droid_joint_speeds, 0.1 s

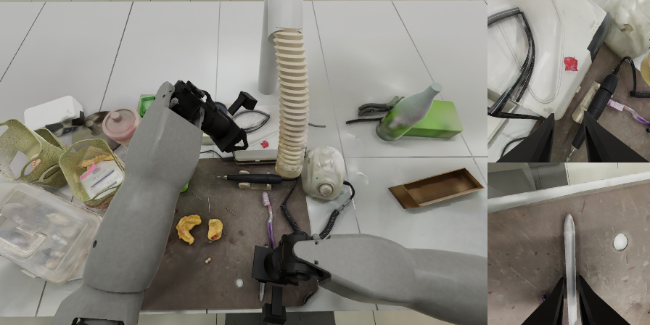R joints -29 -26 83 105 49 3 75, 251 105 17, -14 20 -97, 18 97 18, 15. L joints 14 25 -15 -91 -30 52 85, 561 164 119, 4 -52 -85, -82 -51 27, 32. Camera 274 157 633, 41 0 -91, -1 -100 0

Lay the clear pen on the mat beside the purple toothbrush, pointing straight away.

[0.01, 0.01, -0.01, 0.00, 0.02, -0.03, 0.00, 1.00, -0.43, 0.36, 0.23, -0.41, 0.00, -0.02, -0.01, 0.65]
